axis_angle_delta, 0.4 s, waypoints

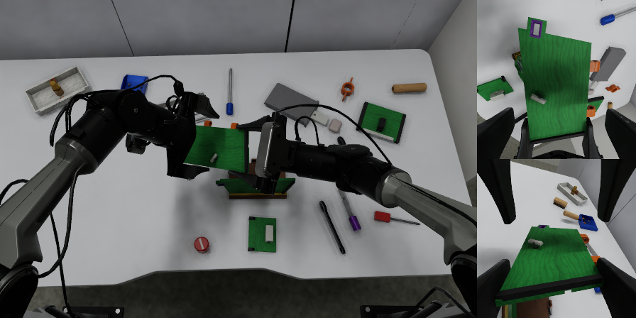R 316 2 189, 31 86 -40, 93 -18 33, 80. L 324 65 212, 22 -50 -84, 92 -19 35, 93. Camera 9 2 853, 40 0 -92, -1 -100 -1

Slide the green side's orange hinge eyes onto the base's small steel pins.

right position: 0.0 0.0 0.0; gripper: 3.9
left position: 0.0 0.5 -0.3; rotation: 0.84 0.52 0.14 1.4
